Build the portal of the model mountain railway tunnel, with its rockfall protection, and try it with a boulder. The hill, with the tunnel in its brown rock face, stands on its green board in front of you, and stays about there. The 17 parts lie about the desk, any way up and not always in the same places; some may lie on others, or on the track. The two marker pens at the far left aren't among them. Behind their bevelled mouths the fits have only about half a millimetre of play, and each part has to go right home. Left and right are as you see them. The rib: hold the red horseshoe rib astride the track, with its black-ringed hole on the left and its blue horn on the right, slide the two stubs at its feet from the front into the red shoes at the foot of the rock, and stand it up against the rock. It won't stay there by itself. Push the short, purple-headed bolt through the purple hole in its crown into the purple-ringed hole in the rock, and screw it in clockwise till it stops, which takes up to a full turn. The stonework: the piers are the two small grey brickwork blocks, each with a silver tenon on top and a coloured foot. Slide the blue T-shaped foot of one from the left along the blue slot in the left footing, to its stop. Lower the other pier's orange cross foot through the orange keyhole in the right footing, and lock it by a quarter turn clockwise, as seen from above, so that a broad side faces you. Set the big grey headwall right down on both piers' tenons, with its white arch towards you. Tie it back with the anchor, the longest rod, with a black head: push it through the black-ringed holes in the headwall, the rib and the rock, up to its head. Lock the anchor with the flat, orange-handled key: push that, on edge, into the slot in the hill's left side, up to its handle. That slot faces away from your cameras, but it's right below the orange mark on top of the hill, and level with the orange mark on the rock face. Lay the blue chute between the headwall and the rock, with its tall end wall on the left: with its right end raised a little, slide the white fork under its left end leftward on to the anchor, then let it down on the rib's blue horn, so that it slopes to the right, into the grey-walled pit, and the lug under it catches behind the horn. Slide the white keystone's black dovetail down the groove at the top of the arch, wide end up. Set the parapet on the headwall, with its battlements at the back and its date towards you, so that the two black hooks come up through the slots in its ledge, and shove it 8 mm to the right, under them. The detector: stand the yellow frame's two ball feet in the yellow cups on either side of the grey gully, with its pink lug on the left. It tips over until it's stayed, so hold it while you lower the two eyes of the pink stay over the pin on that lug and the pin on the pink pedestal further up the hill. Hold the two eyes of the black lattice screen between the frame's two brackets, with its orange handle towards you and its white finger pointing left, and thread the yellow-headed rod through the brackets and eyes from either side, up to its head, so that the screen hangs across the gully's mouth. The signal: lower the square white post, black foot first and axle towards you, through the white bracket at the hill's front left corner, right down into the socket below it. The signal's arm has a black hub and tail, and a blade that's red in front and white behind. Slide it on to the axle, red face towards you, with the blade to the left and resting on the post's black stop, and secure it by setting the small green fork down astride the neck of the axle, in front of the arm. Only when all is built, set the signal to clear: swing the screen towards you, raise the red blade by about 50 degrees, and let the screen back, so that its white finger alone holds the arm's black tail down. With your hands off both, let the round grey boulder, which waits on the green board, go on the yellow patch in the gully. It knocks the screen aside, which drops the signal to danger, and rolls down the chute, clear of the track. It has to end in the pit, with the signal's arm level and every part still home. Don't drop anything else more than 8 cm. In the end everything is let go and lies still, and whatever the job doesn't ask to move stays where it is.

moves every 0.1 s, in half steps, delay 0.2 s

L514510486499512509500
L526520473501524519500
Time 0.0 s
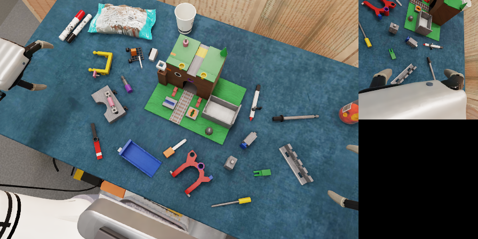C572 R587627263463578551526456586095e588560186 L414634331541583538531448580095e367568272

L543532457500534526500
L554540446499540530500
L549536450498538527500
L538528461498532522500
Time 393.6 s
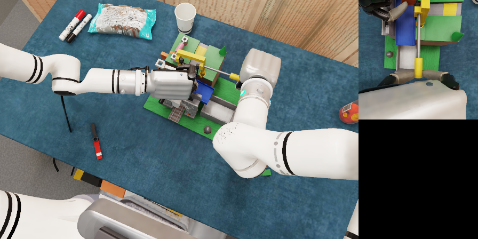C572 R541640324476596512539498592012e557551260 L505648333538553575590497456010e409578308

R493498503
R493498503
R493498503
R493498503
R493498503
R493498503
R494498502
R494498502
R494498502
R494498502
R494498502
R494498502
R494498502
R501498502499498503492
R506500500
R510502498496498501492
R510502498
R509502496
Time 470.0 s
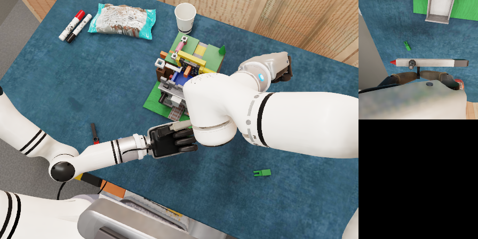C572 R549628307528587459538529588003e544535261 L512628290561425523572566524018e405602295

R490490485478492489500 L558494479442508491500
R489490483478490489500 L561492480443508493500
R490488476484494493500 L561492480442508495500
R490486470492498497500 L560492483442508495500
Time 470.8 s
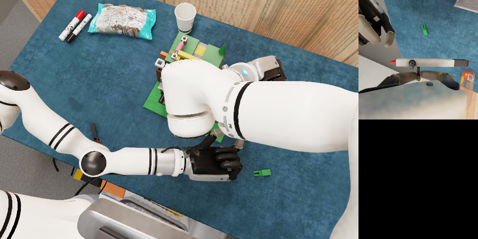C572 R547623298541573445535543583003e539532260 L535626285560458568577554465018e417603297

hold
hold
hold
hold
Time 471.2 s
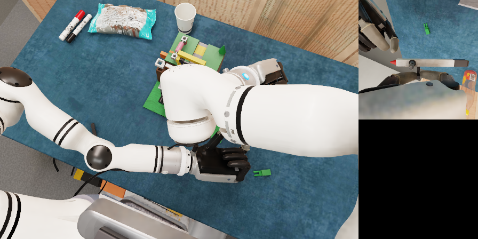C572 R547623297541573445535543583003e539531260 L536626285561461569576553463018e419602298

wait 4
L507496508502500499500
L515494516
L512496513501500497500
L510496509
L509496507
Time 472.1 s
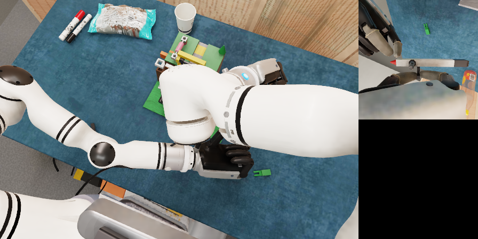C572 R547623297541573445535543583003e539531260 L538625287560459568577553464018e420602298

L510496509
L509498507
L510496509
L508496510e511486511
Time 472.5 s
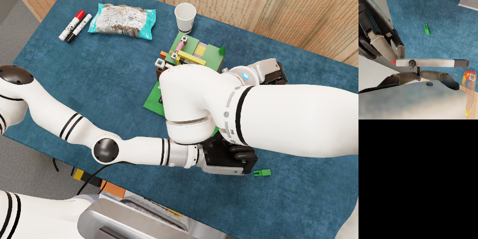C572 R547623297541573445535543583003e539531260 L540623289560459568577552464018e421601299

L506498509
L503500503
hold
hold
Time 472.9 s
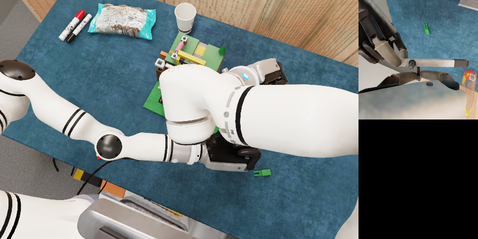C572 R547623297541573445535543583003e539531260 L541623290560459568577553464018e422600300

hold
L500502500500500500477
L499500498500500500477
L499500498500500500492
L499500498500500500492
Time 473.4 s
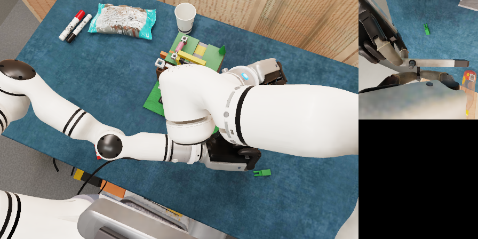C572 R547622297541573445535543583003e539531260 L541623290560459568577553464012e422600300

L500500500500500500492
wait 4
R501500502500500500518
R500500500500500500518
R500500500500500500508
hold
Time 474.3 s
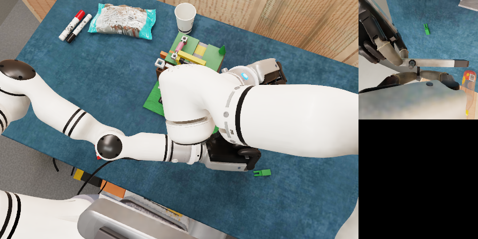C572 R547622297541573445535543583010e539531260 L541623290560459568577553464012e422600300

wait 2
R490484513
R480466525
R491458542509504501500
R511460549514508499500
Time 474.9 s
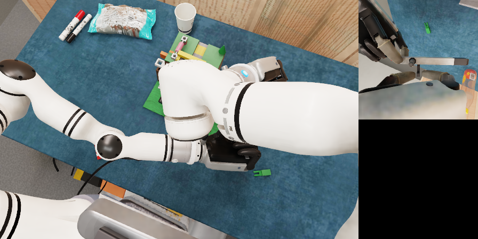C572 R546619299542572445535543583011e539530260 L541623290560459568577553464012e422599300

R550452560523512493500 L484488519
R577444568532516489500 L469478540
R596438563536516488500 L449466572497490497492
R599436553534512488500 L436460584491480493492
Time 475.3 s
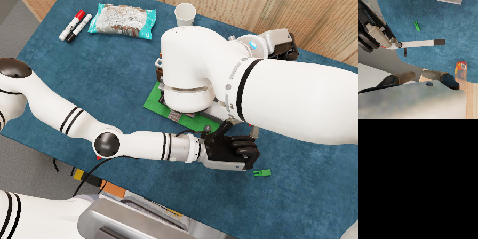C572 R554610311540579454543528586011e540528258 L538621294560459569577552463012e418598300

R602434545533510487500 L435462584485466484492
R604434540535510486500 L437468579481458480492e454542454
R607432530535506484500 L443476568477456479492
R608432523532502483500e552498473 L446480565474454478492
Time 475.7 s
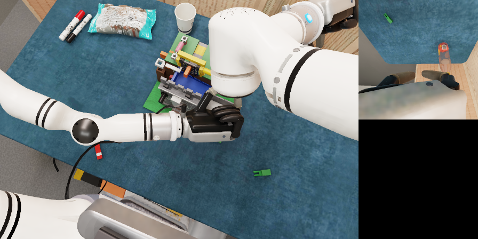C572 R575596321544585472552501585011e547527254 L526613310540462583588541476012e408600297

R611434514534498482500e560498467 L448486559474454478492
R609436508536494481500 L451490554477454479492
R610448490537484479500 L454496551477454479492
R609462476539474478500 L457498548474454478492
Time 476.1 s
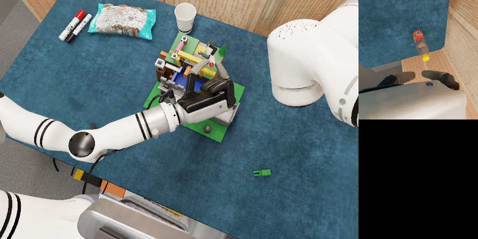C572 R598582325554584494550473582011e559526247 L515610322506473596597525501012e408610287

R576514448527462483500 L457502543476456477492
R540556432519452488500 L458506540476456477492e564528472
R499592427507454497500 L457510539477454479492e580498517
R477598427501460502500 L462508535477454479492
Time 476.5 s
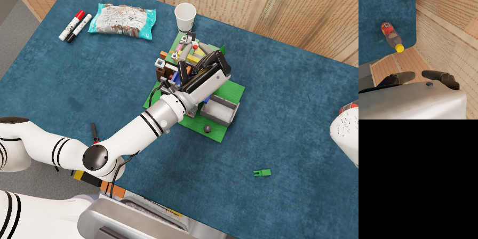C572 R614584316558576529526449582011e573532237 L506610332472493596595512529012e419617280

R454602434497464510500 L463510532477456481492
R455602432496468512500 L465514531477456481492
R447598433495470515500 L466516529477454481492e584456533
R448594430493474514500 L467518526477454481492e576458523
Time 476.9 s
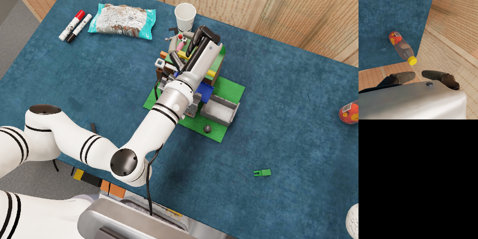C572 R607605302544579543507450586011e584545228 L499613339443515581582506556012e435613285

R442590431491474516500 L467518526479456480492
R439590429492476518500 L467520524479456480492
R436584426491478521500 L471526520477456479492
R434582425491478521500e510558455 L473528519477456479492
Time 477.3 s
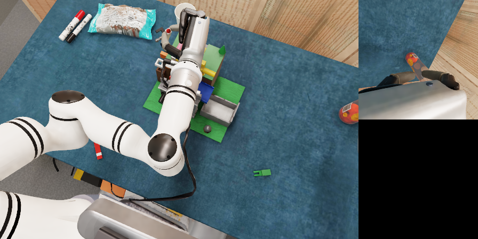C572 R596624287526586544497455589011e588558222 L492617344425536555561506579012e450606288

R430572422491478521500e507552452 L474532517477456479492
R425568420490480523500 L478534515477456479492e543450511
R434548432491482521500 L486532512480462482492e538446515
R442534441492486518500 L488526509481466486492
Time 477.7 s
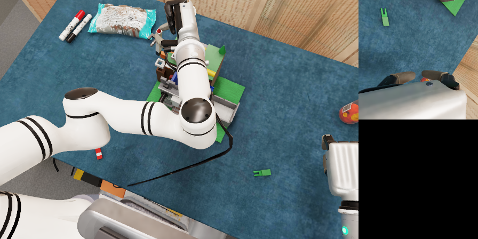C572 R581639271505591541490460591011e590568215 L486625348419555521534514593012e459600288

R468514470497492510500 L495514504490482491492
R490506491
R501498502
hold
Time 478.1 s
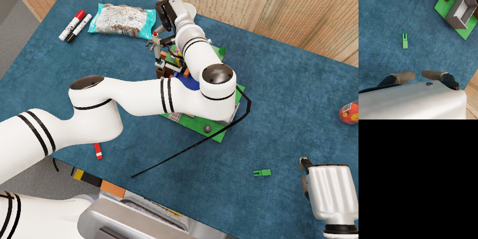C572 R574644263495593537487462592011e590573211 L485628349421561505521520596012e464594289

hold
L501506502502502499492
L502512499
L501510497502502499492
L502510499
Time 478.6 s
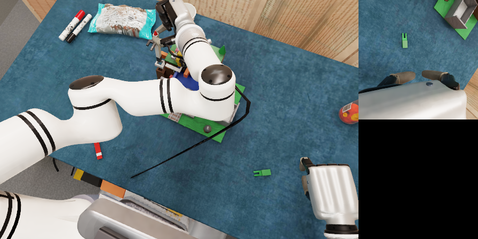C572 R574644263495593537487462592011e590573211 L485629349421562506522519596012e463594289

L500514500e496488512
L499518498e497486514
L496510500
hold
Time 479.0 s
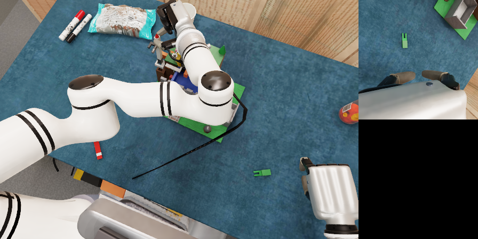C572 R574644263495593537487462592011e590573211 L485632349422562507523518596012e463594290

hold
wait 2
L500508500
L500516500
L500522500
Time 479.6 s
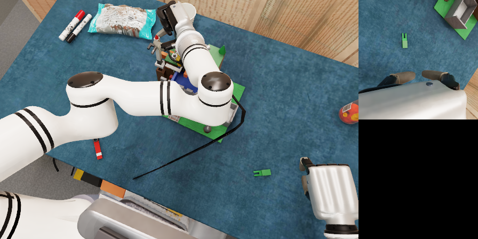C572 R574644263495593537487462592011e590573211 L485632349422562507522518596012e463593290

L500522500
L502522499e501492504
L502522499e502490506
L502516499
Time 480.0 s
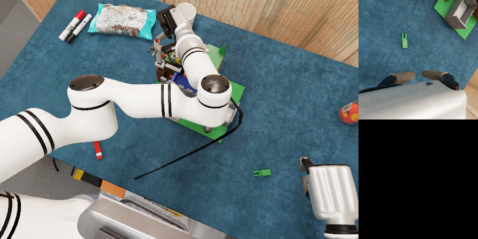C572 R574644263495593537487462592011e590573211 L485637349422562506522518596012e463594290

L502514499
L502514499
L502514499
L502514499e504490505
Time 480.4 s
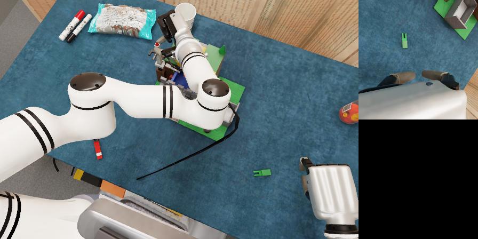C572 R574644263495593537487462592011e590573211 L485640349422562506522518596012e463593290

L502514499e504488505
L502510499
L502510499
L501510497
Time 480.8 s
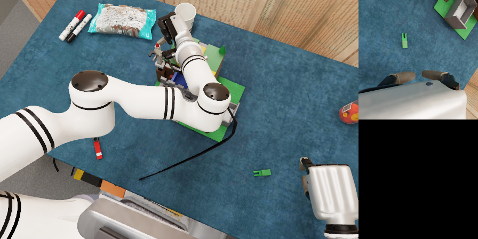C572 R574644263495593537487462592011e590573211 L485641349421561507522517596012e463592290

L503510497
L503510497
L501510497
L501510497
L503510497
L503510497
L501510497
L501510497
L503510497
L503510497
L503510497
L502498499
L502488499
L502490499
L502494499
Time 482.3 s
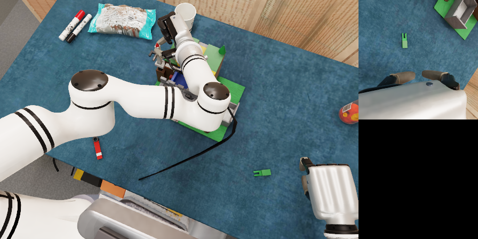C572 R574644263495593537487462592011e590573211 L485640349421562507522518596012e463592291

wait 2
L502504499
L502510499
L502514499
L502514499
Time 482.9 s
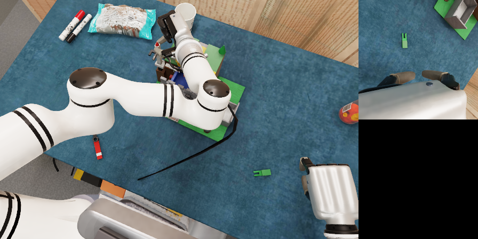C572 R574644263495593537487462592011e590573211 L485641349422562506522518596012e463592291

L502512499
L503510497e501494504
L503510497e501492504
L503510497
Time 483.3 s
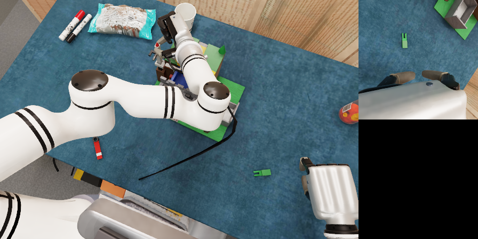C572 R574644263495593537487462592011e590573211 L485641349421561507522517596012e464592291

L503510497
L503510497
L503510497
L503510497
L503510497
L503510497
L503510497
L503510497
L503510497
L504498499
L502488499497502499493
L502490499
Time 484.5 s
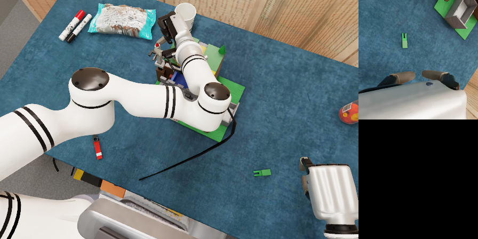C572 R574644263495593537487462592011e590573211 L485641349421561507522518596012e464591291

L500496500
hold
hold
L503504501
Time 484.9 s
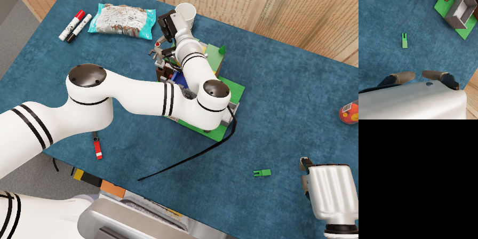C572 R574644263495593537487462592011e590573211 L485640349422562507523518596012e463590292

L503510501
L503514501
L502518499
L503516497
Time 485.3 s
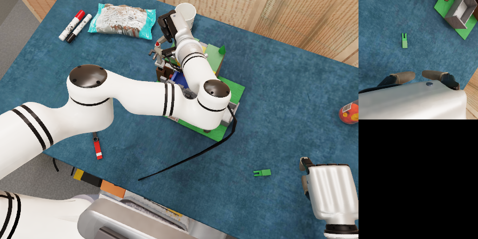C572 R574644263495593537487462592011e590573211 L485640350421561507523518596012e463590292

L502516495e503492503
L504516494e503492503
L504514494
L504516494
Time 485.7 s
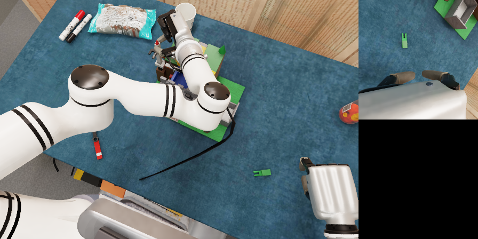C572 R574644263495593537487462592011e590573211 L485640350421561509523516596012e464590292

L504516494
L504516494
L504516494
L504516494
L504516494
L504516494
L504516494
L504516494
L504516494
L503508492
L503500492
L503494492
L502486495
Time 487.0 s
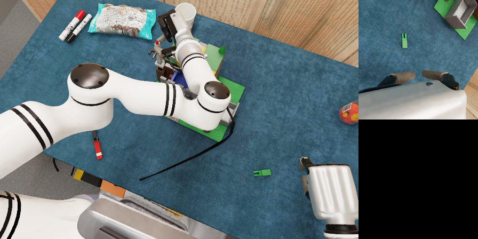C572 R574644263495593537487462592011e590573211 L485640350421561508523517596012e464589292

L499488498
L500494500
hold
hold
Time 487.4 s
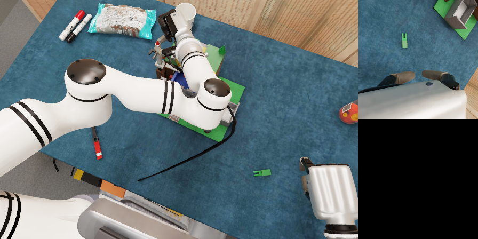C572 R574644263495593537487462592011e590573211 L485639349422562507523518596012e463588293

L499504498
L498510494
L498512494
L499516496
L499518496e509496494
L499518496e509494496
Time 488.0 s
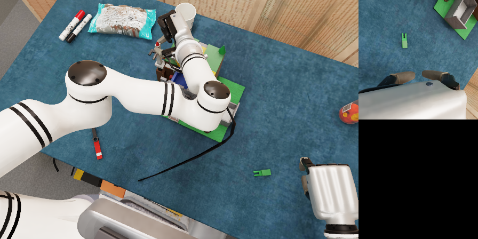C572 R574644263495593537487462592012e590573211 L485640349422562508523518596012e463588293

L501514497
L501512497
L500512496
L500512496
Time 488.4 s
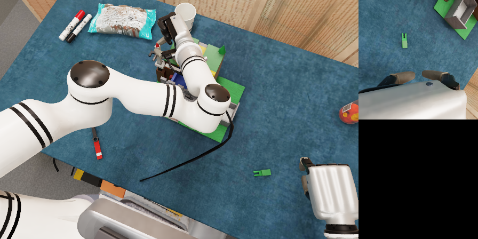C572 R574644263495593537487462592012e590573211 L485641349421561508523517596012e464588293

L500512496
L500512496
L500512496
L500512496
L500512496
L500512496
L500512496
L500512496
L500512496
L500512496
L501506497
L501498497
L502494499
L503488501
L502492499
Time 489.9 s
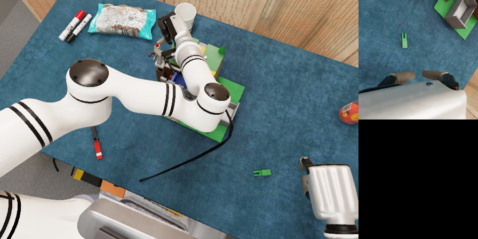C572 R574644263494593537487462592012e590573211 L485641349421561507523518596012e464587293

L502494499
L503496501
hold
hold
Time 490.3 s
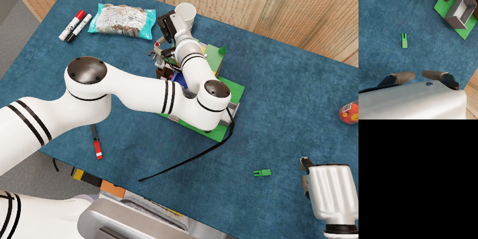C572 R574644263494593537487462592012e590573211 L485640349421561507523518596012e464587293

hold
L500504500
L498510501
L498512501
L498516501
L497520499
L499522498e507496495
L500520496e507494497
